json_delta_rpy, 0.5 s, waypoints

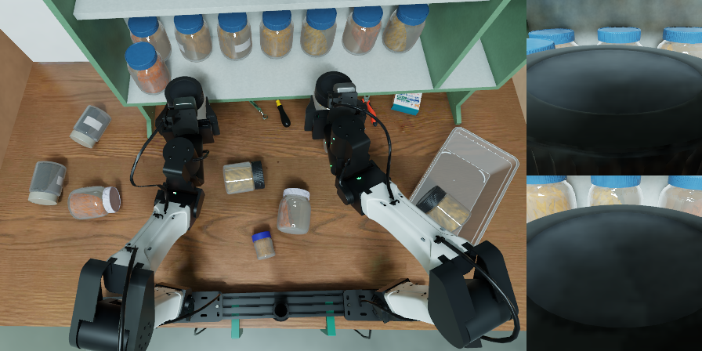R 445 -113 269, 98 3 -22, 4 -100 3, 84. L 434 211 276, 99 10 -3, 10 -100 -2, 83. Camera 22 34 916, 35 1 -94, -1 -100 -2

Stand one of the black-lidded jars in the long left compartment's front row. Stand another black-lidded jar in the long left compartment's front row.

{"right": {"position": {"x": -0.9, "y": 2.2, "z": 12.4}, "rotation": {"roll": 1.1, "pitch": -1.5, "yaw": 0.0}, "grip": 0.74}, "left": {"position": {"x": -1.0, "y": 0.2, "z": 10.9}, "rotation": {"roll": -0.5, "pitch": -0.8, "yaw": 0.3}, "grip": 0.74}}
